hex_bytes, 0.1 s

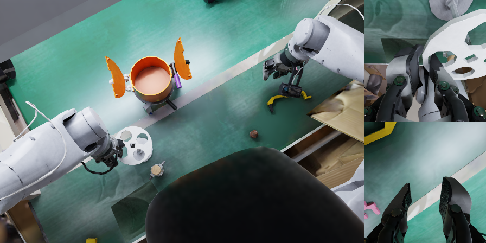R 311 953 357, -24 96 -13, -97 -23 8, 38. L -201 868 65, 11 98 -15, 82 -1 58, 7. Camera 1037, 0 98 19, 100 0 0

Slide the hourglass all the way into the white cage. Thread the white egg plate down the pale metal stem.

7AE7317F885578B7AEB00800800800800800800FFF
